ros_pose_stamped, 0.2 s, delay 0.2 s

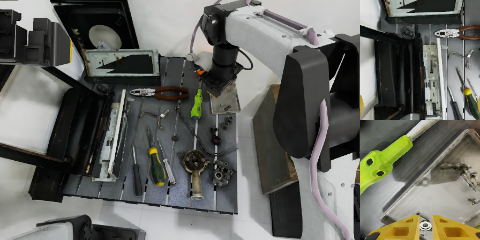R 422 -42 50, 2 1 -100, 78 -62 1, 9. L 281 281 322, 48 2 -88, 2 -100 -1, 94. Camera 55 2 558, 46 10 -88, 11 -99 -6
right_pose: {position: {x: 0.4224, y: -0.0420, z: 0.0495}, orientation: {x: -0.901, y: -0.434, z: -0.011, w: 0.000}}
right_gripper: {position: 0.0086}
left_pose: {position: {x: 0.2808, y: 0.2814, z: 0.3218}, orientation: {x: -0.969, y: -0.011, z: -0.248, w: 0.006}}
left_gripper: {position: 0.0940}

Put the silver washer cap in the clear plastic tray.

right_pose: {position: {x: 0.4389, y: -0.0491, z: 0.0454}, orientation: {x: -0.906, y: -0.422, z: -0.024, w: 0.000}}
right_gripper: {position: 0.0044}
left_pose: {position: {x: 0.2808, y: 0.2813, z: 0.3219}, orientation: {x: -0.969, y: -0.011, z: -0.248, w: 0.006}}
